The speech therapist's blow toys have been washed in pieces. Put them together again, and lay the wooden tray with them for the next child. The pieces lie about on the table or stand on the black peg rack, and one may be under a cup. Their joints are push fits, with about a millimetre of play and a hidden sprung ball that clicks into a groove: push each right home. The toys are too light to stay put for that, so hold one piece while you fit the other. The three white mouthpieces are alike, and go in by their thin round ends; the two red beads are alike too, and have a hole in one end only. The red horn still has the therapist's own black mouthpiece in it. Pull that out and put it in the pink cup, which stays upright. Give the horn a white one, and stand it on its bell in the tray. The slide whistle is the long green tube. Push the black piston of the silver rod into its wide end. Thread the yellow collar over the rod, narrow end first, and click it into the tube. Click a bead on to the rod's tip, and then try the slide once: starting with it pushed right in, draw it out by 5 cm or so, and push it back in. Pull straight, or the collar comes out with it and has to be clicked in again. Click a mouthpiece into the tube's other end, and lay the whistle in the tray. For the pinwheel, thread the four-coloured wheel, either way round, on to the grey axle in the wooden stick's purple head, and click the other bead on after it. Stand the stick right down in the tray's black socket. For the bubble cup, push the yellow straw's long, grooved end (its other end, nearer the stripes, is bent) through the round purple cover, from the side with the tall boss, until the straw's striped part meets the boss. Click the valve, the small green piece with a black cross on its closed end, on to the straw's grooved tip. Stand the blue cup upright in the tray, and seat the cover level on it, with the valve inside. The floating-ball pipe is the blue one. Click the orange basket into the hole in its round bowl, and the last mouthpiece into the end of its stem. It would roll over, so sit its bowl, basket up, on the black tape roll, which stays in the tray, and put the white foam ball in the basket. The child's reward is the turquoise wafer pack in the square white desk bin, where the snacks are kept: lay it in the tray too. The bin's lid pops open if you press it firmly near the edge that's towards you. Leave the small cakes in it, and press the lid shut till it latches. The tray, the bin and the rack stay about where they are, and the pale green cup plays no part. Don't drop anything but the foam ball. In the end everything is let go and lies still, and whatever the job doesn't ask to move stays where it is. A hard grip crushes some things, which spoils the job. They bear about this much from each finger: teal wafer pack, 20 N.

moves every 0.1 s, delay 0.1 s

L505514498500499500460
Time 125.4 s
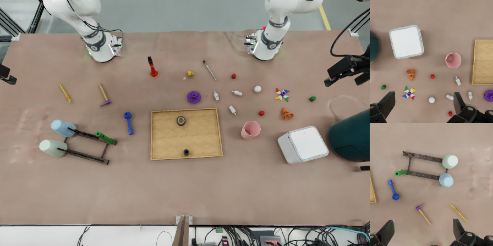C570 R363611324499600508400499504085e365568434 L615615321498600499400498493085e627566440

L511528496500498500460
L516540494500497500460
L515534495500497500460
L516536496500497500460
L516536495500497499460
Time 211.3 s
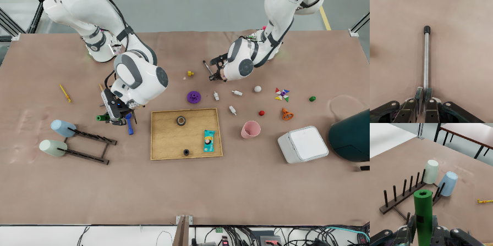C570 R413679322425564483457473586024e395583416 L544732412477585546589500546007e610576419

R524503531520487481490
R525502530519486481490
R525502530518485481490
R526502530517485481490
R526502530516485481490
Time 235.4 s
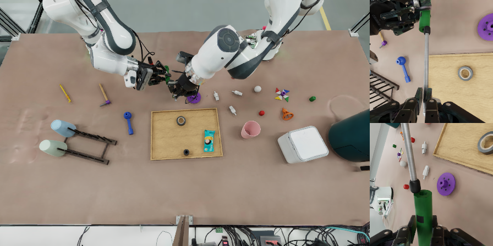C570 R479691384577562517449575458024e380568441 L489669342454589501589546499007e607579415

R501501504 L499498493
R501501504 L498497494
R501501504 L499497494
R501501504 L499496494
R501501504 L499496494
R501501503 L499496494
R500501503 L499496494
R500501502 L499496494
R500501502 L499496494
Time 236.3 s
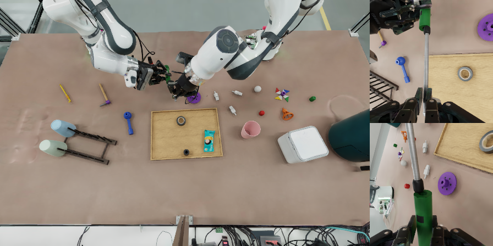C570 R479691384577562517449575458024e380568441 L488670342454589501589546499007e607580415

R500501502 L500497494
R500501502 L500498496
R500501502 L500499497
R500501502
R500501502
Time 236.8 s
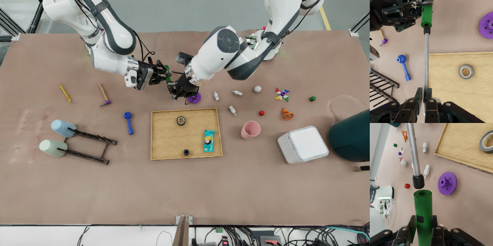C570 R479691385577562518449575458024e380568441 L488669341454589501589546500007e607580415

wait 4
L502502500502499501494
L504504501503498502494
L505506502505497503494
L506507503506496505494
L504506506505497505494
L502504509504498504494
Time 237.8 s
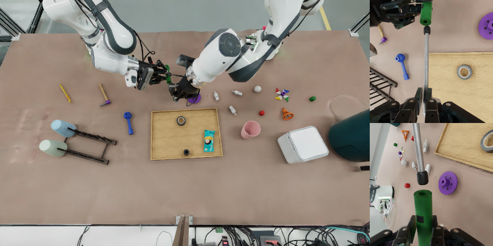C570 R480691385577562518450575458024e380568441 L489670340453588502588547503007e607580414

L500502511503500504494
L499500513502500503494
L499499511502500503494
L500500510502500503494
L501500509502500503494
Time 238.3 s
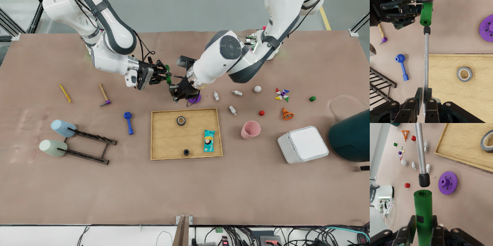C570 R479691385577562518450575457024e380568441 L489671340453588502588547504007e607581413

L501500509502500503494
L501500509502500503494
L501499509502500503494
L501499508502500503494
L502499507501500503494
L503499506
L503499506
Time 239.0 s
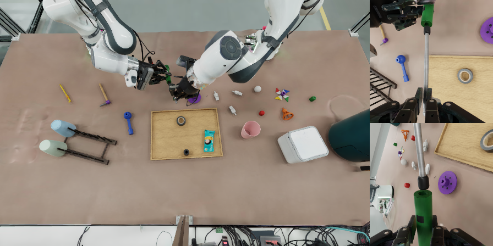C570 R479691385577562518450575457024e380568441 L489672341452588503588548506007e607581413

L503498506
L503498506
L503497506
L503497506
L503497506
L503497506
L503497506
L504498505
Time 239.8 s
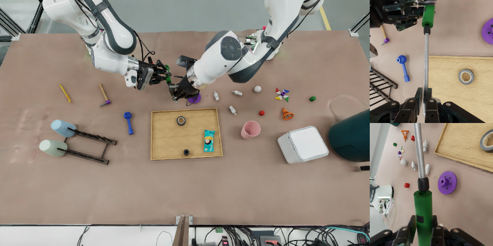C570 R479692385577562518449575457024e380568441 L489672341451587503587549506007e607581413

L505498504
L505498503
L504497502
L502497501
L501498501
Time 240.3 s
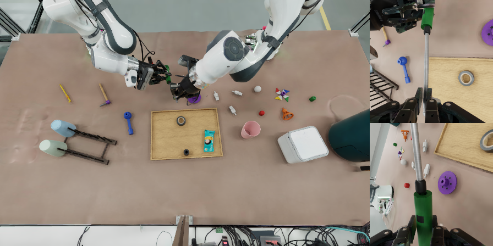C570 R479692385577562518449575457024e380568441 L489672342450587504587550505007e608580414

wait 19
L498500501
L498501502
L497502505
L496503508
L496503508
L496504510
L496506512
